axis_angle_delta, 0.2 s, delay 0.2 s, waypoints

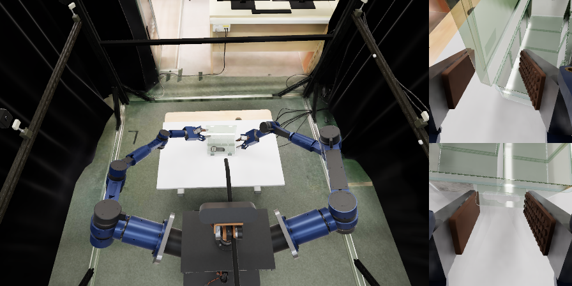R 600 -141 33, 15 54 -83, 99 -1 17, 40. L 663 63 76, 34 -75 -57, -94 -30 -17, 40. Camera -144 39 1370, 49 -1 -87, -3 -100 0

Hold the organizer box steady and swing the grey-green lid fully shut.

right position: -0.3 0.4 0.0; rotation: -0.13 -0.76 0.63 0.7; gripper: 0.0
left position: -1.1 0.4 -0.3; rotation: 0.54 -0.57 -0.61 17.4; gripper: 4.0
